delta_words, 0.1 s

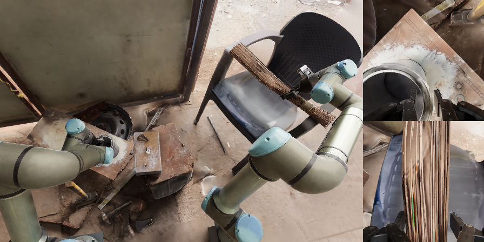R 621 902 666, -22 93 28, 75 -2 66, 71. L -370 1263 479, 7 100 6, -93 8 -35, 29. Camera 1188, 8 88 47, 100 -9 0

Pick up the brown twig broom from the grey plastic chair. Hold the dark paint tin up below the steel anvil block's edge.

R down 1 near 1 tipaway 0 close 42 L right 0 tipaway 0 close 29
